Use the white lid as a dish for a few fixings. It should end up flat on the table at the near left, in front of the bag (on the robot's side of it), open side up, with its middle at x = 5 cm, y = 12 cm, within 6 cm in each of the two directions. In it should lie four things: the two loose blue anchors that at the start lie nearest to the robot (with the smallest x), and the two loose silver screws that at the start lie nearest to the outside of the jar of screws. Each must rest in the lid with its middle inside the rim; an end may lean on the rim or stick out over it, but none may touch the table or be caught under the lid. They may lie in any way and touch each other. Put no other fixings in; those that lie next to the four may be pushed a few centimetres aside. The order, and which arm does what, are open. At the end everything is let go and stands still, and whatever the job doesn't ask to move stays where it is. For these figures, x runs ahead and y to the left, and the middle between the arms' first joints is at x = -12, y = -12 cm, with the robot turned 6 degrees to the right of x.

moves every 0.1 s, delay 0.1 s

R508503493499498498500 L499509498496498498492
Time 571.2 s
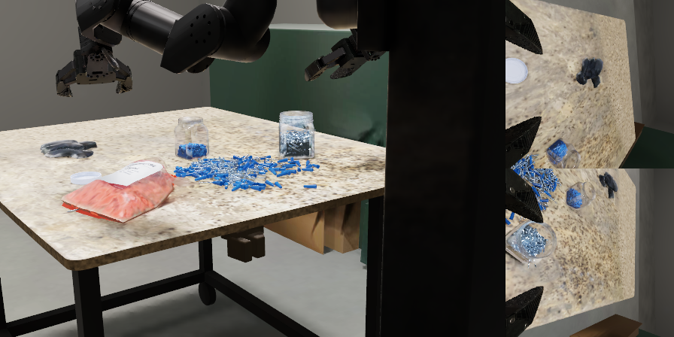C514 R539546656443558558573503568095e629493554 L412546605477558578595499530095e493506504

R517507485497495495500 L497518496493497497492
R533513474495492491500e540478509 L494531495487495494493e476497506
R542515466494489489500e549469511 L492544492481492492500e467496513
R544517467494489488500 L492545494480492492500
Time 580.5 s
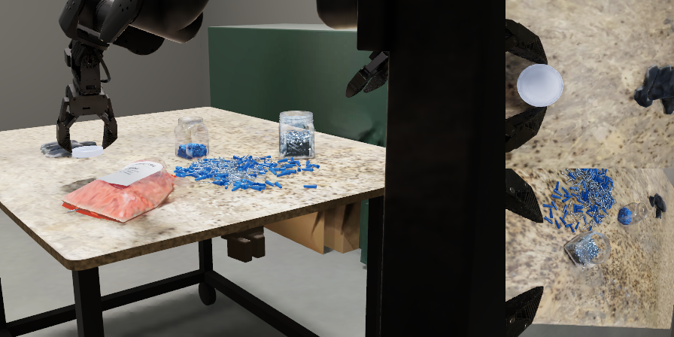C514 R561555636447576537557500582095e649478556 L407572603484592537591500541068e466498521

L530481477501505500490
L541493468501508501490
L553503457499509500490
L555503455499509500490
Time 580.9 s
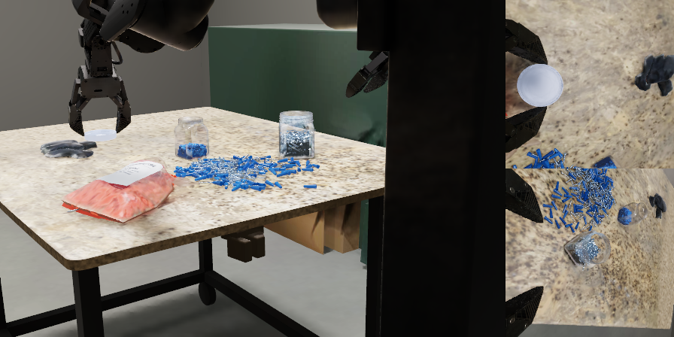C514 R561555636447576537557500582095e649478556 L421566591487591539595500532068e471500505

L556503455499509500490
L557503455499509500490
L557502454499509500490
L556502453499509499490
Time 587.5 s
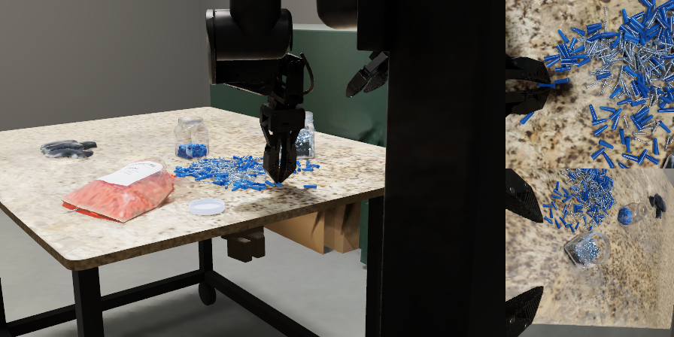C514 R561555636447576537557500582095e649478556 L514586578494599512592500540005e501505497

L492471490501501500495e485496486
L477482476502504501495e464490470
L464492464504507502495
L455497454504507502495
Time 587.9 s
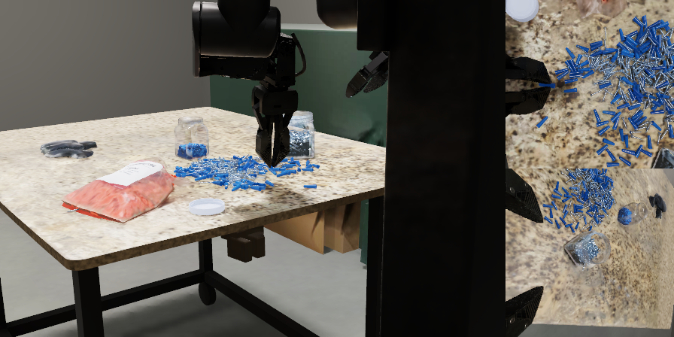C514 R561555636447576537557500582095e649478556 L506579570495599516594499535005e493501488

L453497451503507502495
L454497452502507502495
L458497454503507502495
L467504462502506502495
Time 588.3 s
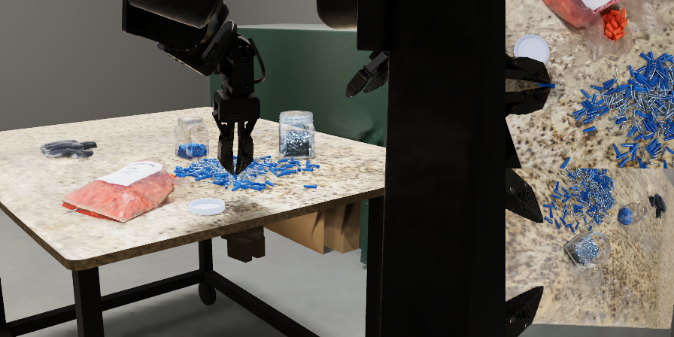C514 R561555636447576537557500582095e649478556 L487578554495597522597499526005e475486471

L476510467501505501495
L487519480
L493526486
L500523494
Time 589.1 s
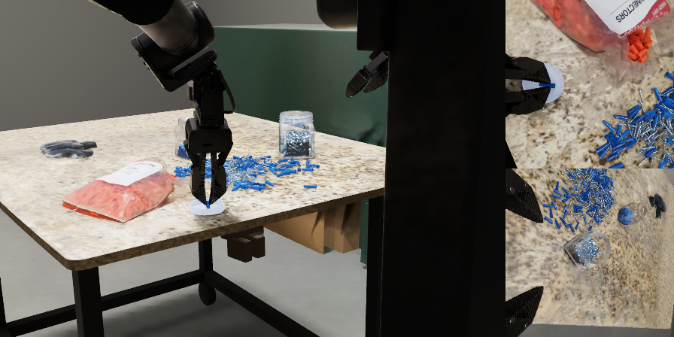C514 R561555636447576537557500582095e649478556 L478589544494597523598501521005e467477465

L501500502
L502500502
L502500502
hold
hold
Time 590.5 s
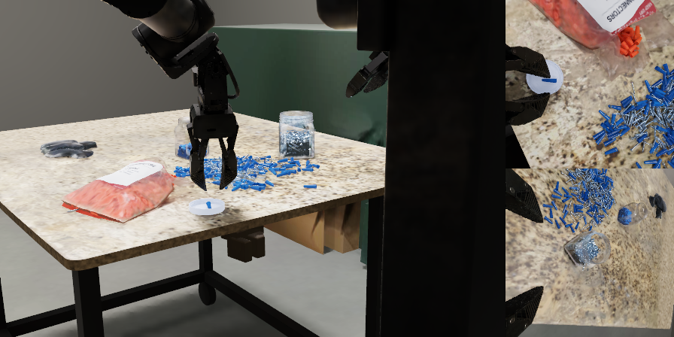C514 R561555636447576537557500582095e649478556 L482580546497597523599500516026e464476466

L520494518501524500500
L521497521502528500500
L523497521501530500500
L524497522501531500500
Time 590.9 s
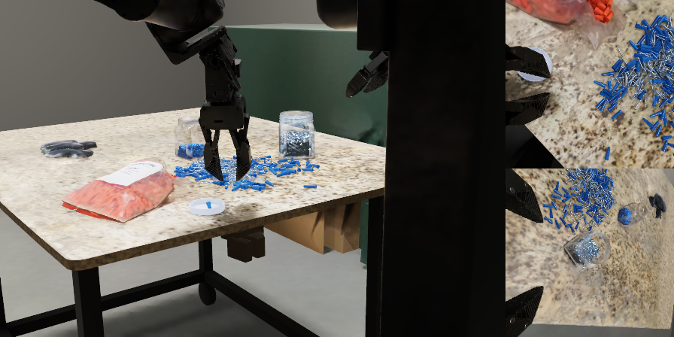C514 R561555636447576537557500582095e649478556 L491580551506597522597499478026e458479475

L524497524502531499500
L524497522502531500500
L522498521502531500500
L525498521501532499500
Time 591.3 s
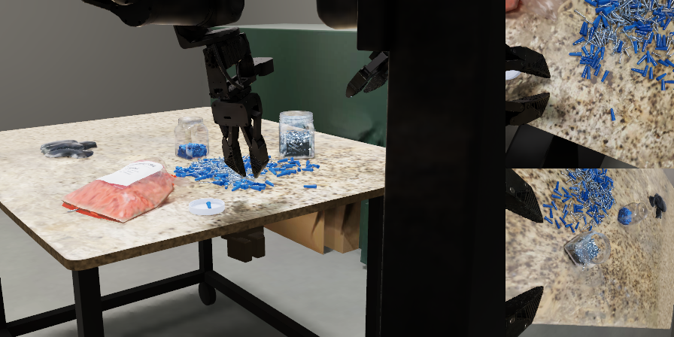C514 R561555636447576537557500582095e649478556 L502579558517597518579498438026e450481491

L522498522502532500500
L522498522502531501500
L521499520501531501500
L522499521501532500500
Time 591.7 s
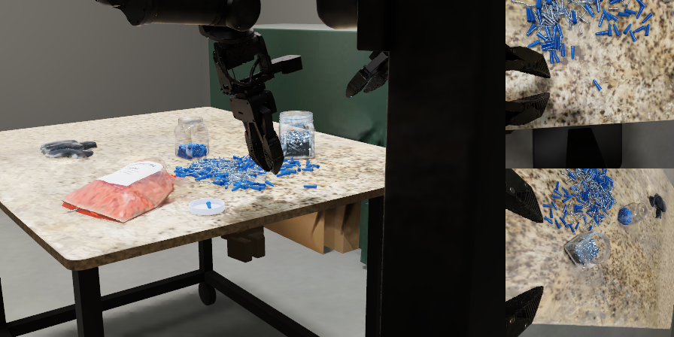C514 R561555636447576537557500582095e649478556 L513579564525596510544497410026e445481512

L519500521502532501500
L519500521502531501500e499491552
L520500520502531501500e504491550
L519500518501529500500
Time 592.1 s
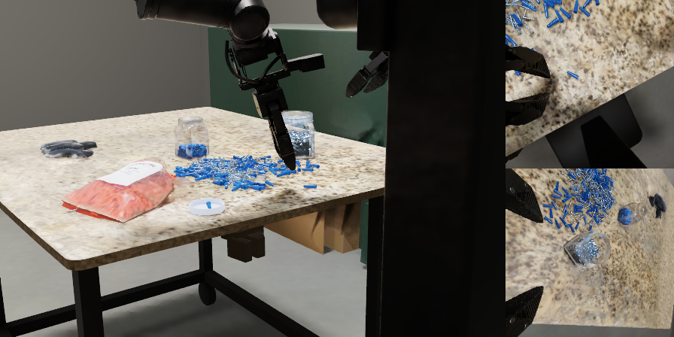C514 R561555636447576537557500582095e649478556 L523579571528596499501499400026e445478533

L517500518501527501500
L512504516502521501500
L512508512501517500500
L507519505500509501500
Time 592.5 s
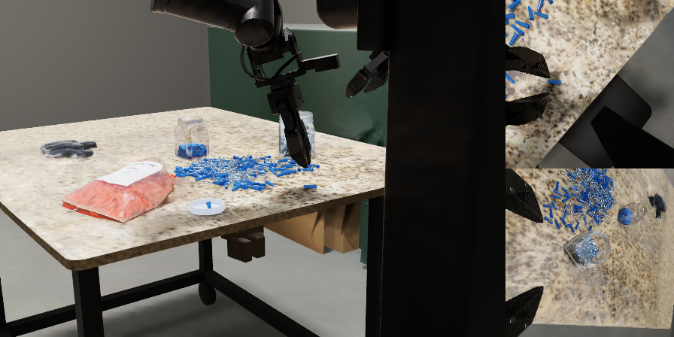C514 R561555636447576537557500582095e649478556 L529580576527596491469499405026e449476547

L505526504501504501500
L505524498
L504518498
L503509499
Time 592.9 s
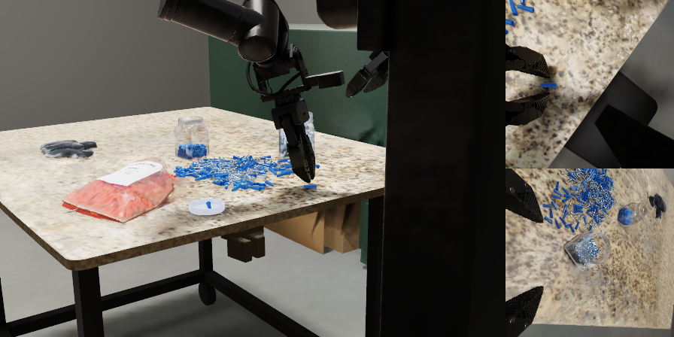C514 R561555636447576537557500582095e649478556 L531589577525596491466500406026e453478550

L502503499
L502500500
L502500501
L502500501
hold
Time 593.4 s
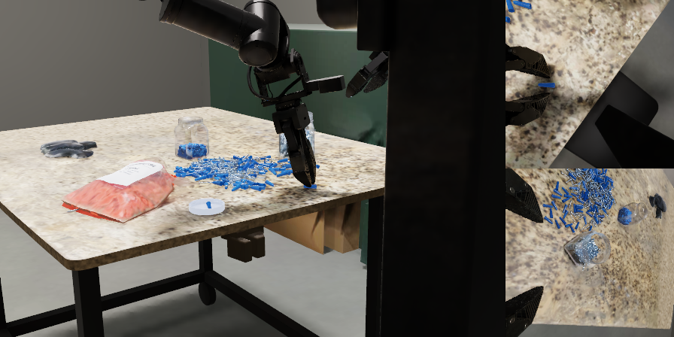C514 R561555636447576537557500582095e649478556 L531590576525596490466500406026e453479550

hold
hold
L500499500500500500473
L500499500500500500473
L500499500500500500482
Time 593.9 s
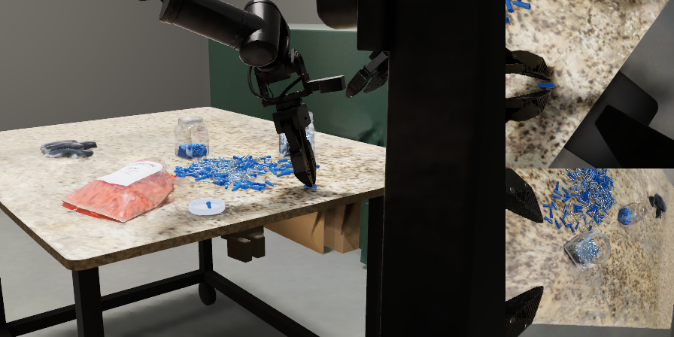C514 R561555636447576537557500582095e649478556 L531590576526596490466500406006e453479550

L500500501500500500495
L500500501500500500495
L500500500500500500495
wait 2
L497489501
L495477501
L491472501500496500495
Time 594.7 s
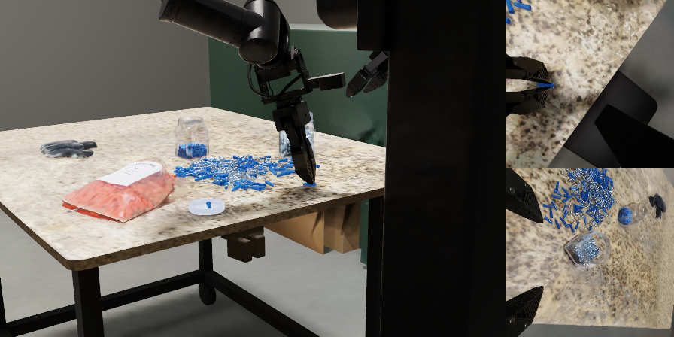C514 R561555636447576537557500582095e649478556 L530586576525596490466500406006e451477549

L489472498500493500495
L484482490500485500495
L480492485500478499495
L476498477499473499495
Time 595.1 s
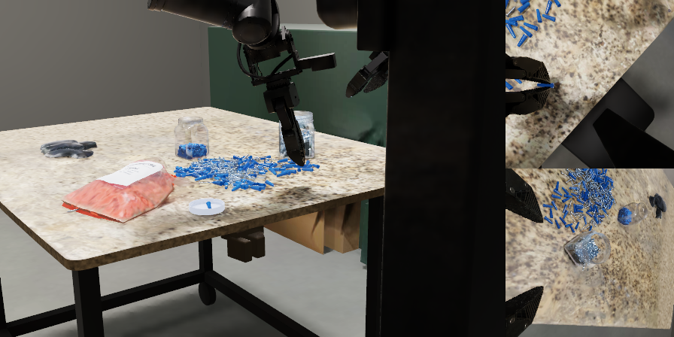C514 R561555636447576537557500582095e649478556 L523579575527596497486501401006e445475540

L475499475499470499495
L476499474499470499495
L475499474499470499495
L475499474499469499495e505504435
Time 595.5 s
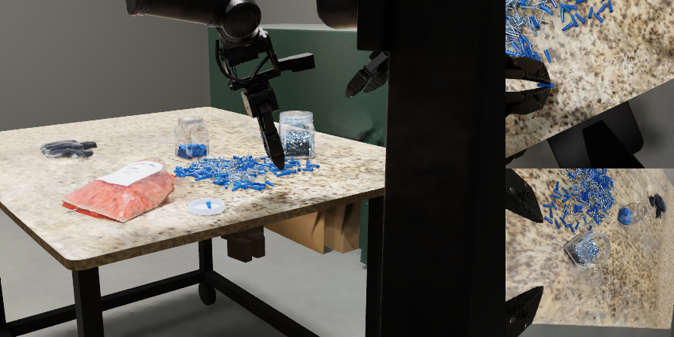C514 R561555636447576537557500582095e649478556 L512578567526596509528501404006e441476517

L474499474499469499495e509501436
L476500473499469499495
L474500474499469499495
L473500474499470499495
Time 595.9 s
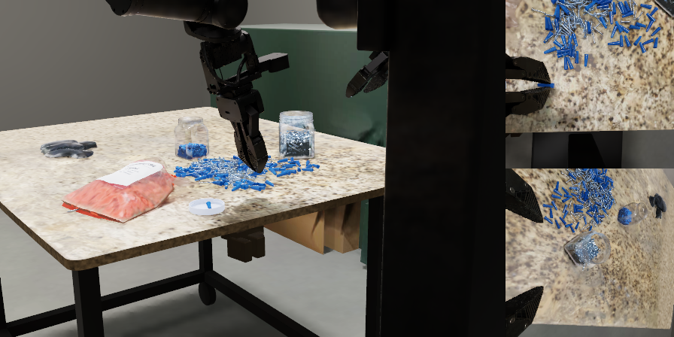C514 R561555636447576537557500582095e649478556 L500578558520596519567501426006e443475495

L471500475499470500495
L472500475499469500495
L470501474499469500495
L471502474499472500495
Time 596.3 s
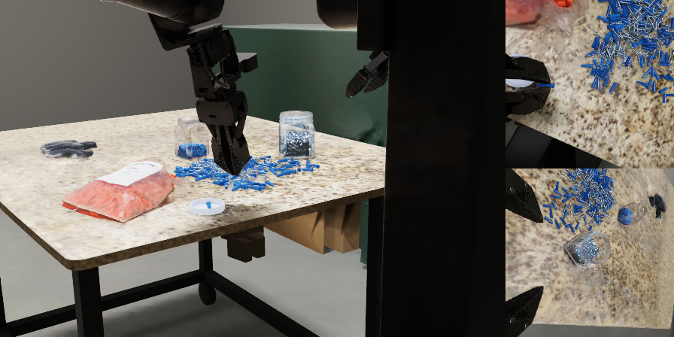C514 R561555636447576537557500582095e649478556 L489577551511596527593500462006e444467481

L473502475498474500495
L478505478498479500495
L481509482499483500495
L488519486499490500495
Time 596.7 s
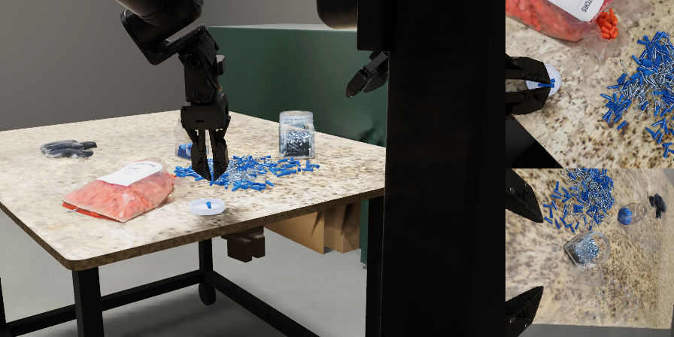C514 R561555636447576537557500582095e649478556 L479579544502596528600500493006e443460476

L492526489499496500495
L497523494
L499518495e510512496
L500509497e507508496
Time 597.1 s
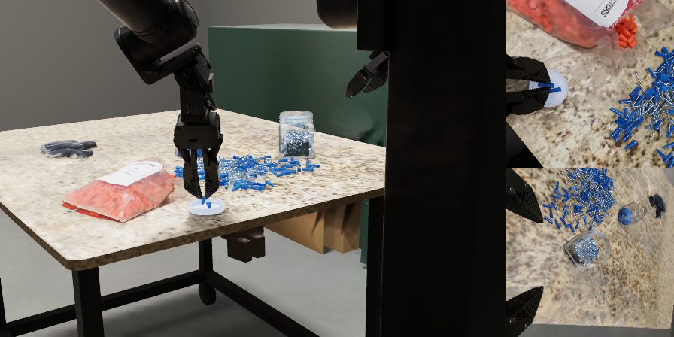C514 R561555636447576537557500582095e649478556 L476587542501596528600500496006e445462475

L501503497
hold
hold
hold
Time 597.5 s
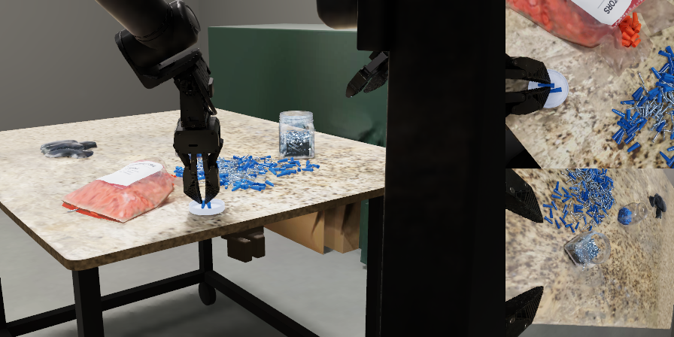C514 R561555636447576537557500582095e649478556 L476588541501596527600500497006e446463474

L500500499500500500514
L500500500500500500511
L502490503500500500509
L503480507
L508475520501502500500
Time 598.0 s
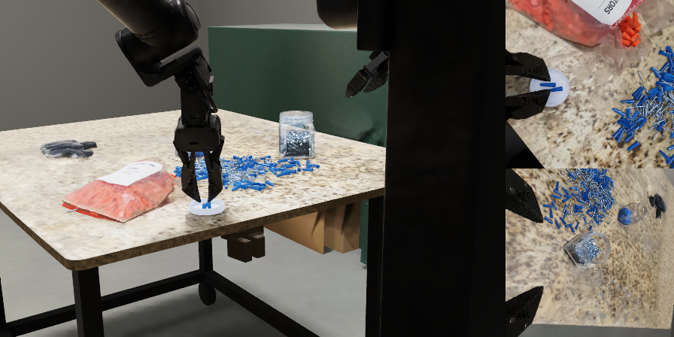C514 R561555636447576537557500582095e649478556 L477584542501596527600500497015e446464475

L511475530502504500500
L517482549503508499500
L520489561503511499500
L521491571505511499500
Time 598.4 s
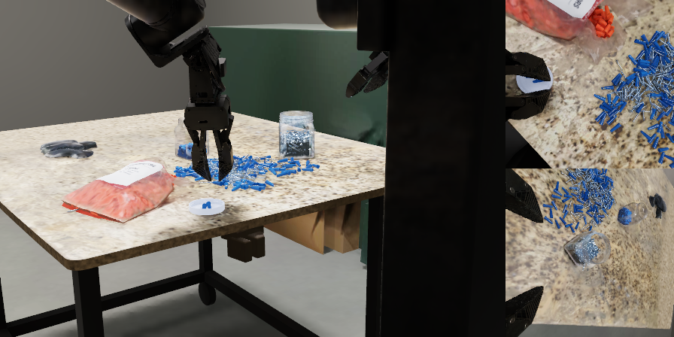C514 R561555636447576537557500582095e649478556 L485578556505596527599499486015e448471481

L520492570505511500500
L521492568504512500500
L522492568504512499500
L520492568504512500500e509525560
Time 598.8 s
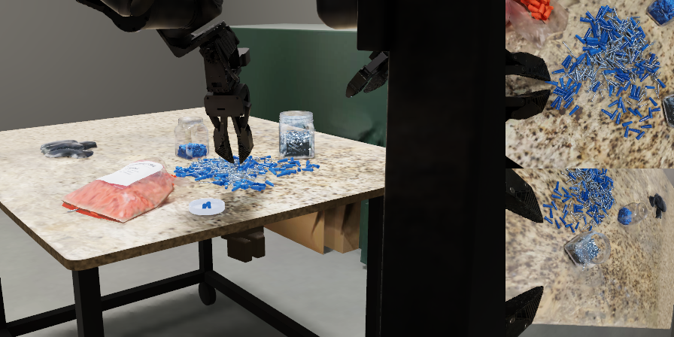C514 R561555636447576537557500582095e649478556 L494576582511595530595498470015e453487500

L520493566503512500500
L522492565503512500500
L520493564503512500500
L517493555503510500500
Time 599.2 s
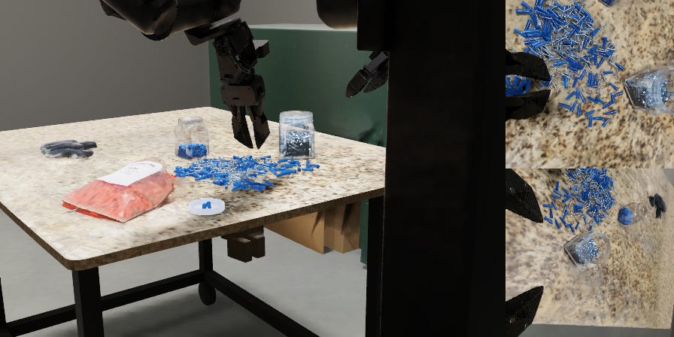C514 R561555636447576537557500582095e649478556 L505574606518594530589498454015e457492523

L513494548503509501500
L509496533502506501500
L506497524501504501500
L503499511e497493514
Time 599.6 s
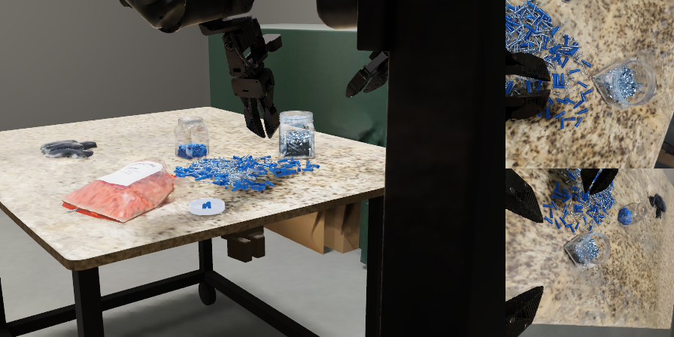C514 R561555636447576537557500582095e649478556 L509573620520593531584500446015e458490537

L501499505e496495506
L498500501
hold
hold
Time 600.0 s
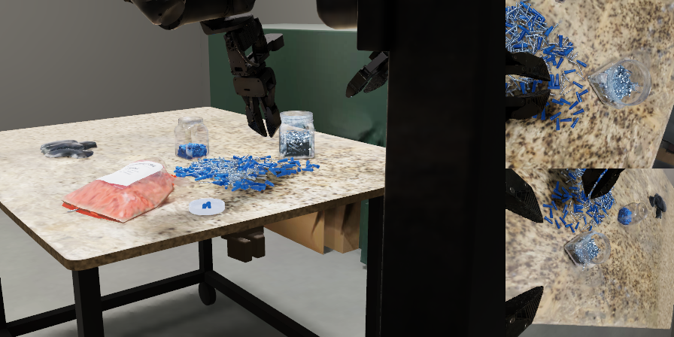C514 R561555636447576537557500582095e649478556 L510572621520593531584500446015e458488542

hold
L499502504500505501500
L499504509500509503500
L497507518500517506500
L499509524499523508500
L494510526499525510500
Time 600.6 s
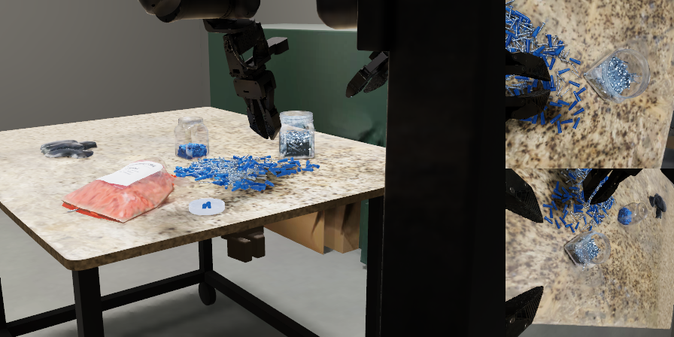C514 R561555636447576537557500582095e649478556 L510576627521594525570504428015e458482550

L494510526499525510500
L493510522499521509500
L494508519499518508500
L496506513499513505500
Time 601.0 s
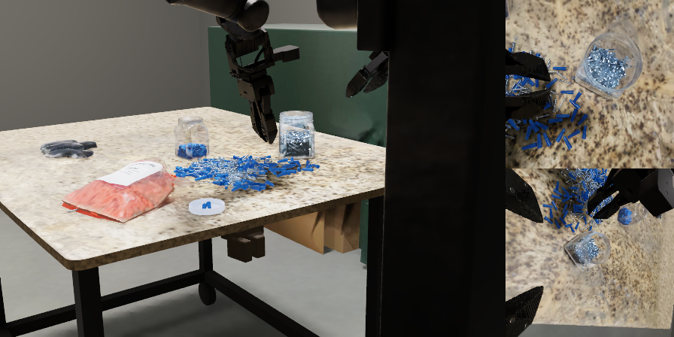C514 R561555636447576537557500582095e649478556 L510579635517597518543509410015e461473564

L497503510500509504500
L498502505500504502500
L501500502e502504499
Le501505497
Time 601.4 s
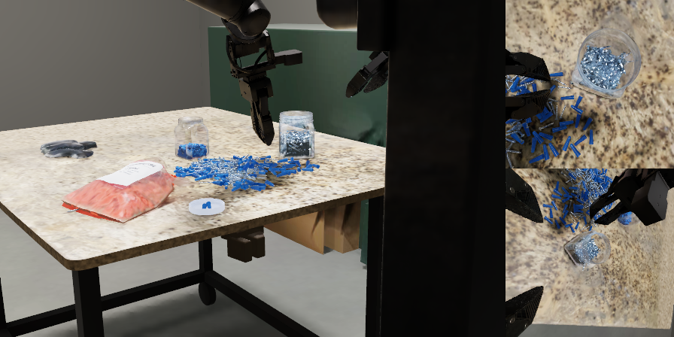C514 R561555636447576537557500582095e649478556 L508580638515597517536510407015e464471568

L503501499
L502500499
hold
hold
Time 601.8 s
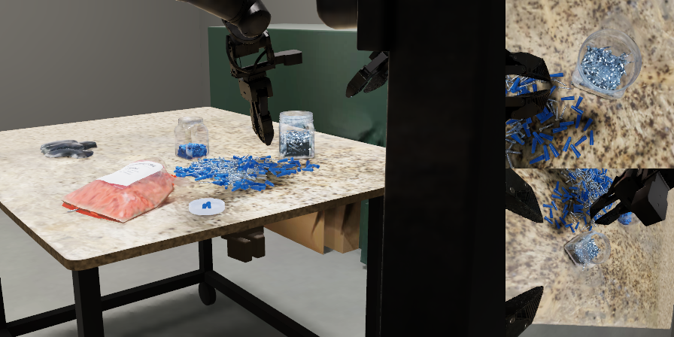C514 R561555636447576537557500582095e649478556 L509580638516597517536510407015e465473568

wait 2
L505507501
L510513503
L511519503
L507521501
L503518499
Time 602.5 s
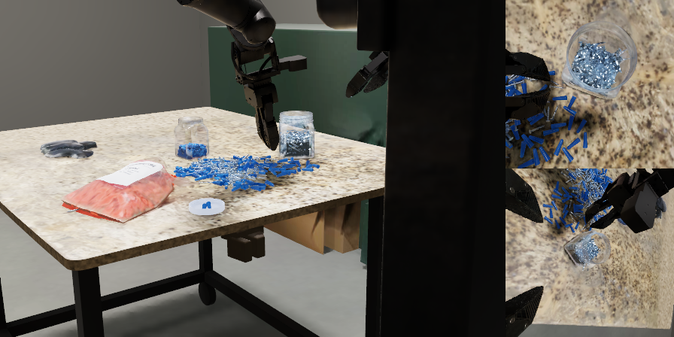C514 R561555636447576537557500582095e649478556 L512586639516597517536510407015e469475568

L501514499e510512496
L500507500e506509496
L502503499
hold
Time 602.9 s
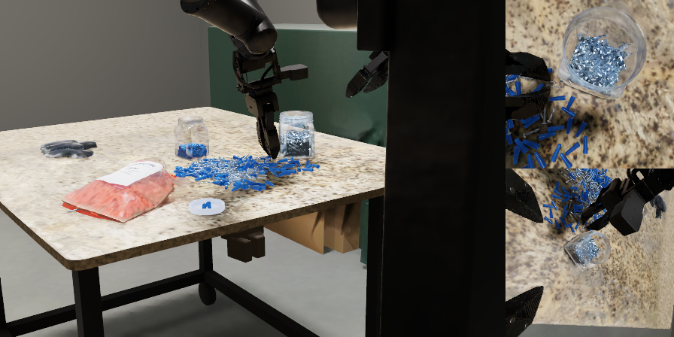C514 R561555636447576537557500582095e649478556 L512589639516597517536510407016e472478567

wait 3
L501502499
L501502499
L500502499
L500502498
L500502498
L500502498
L500502498
L500502498
L500502498
L500502498
L500502498
L500502498
L500502498
L500502498
L500502498
L500502498500500500484
L500502498500500500484
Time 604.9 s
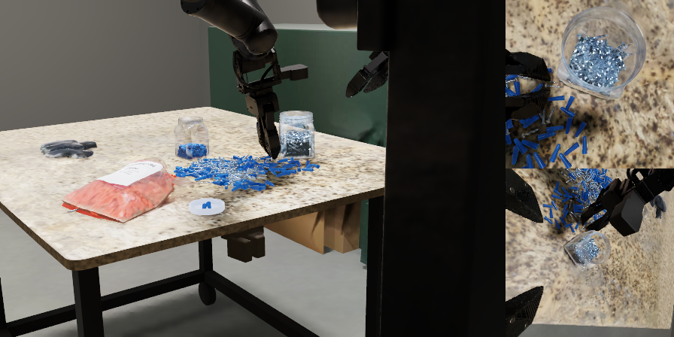C514 R561555636447576537557500582095e649478556 L512589640516597517536511407011e472478567

L501502496499500500490
L501503495499500500494
L501503495499500500494
L501503495499500500494
L501502496
L501502496
L501502496
L501502496
L501502496
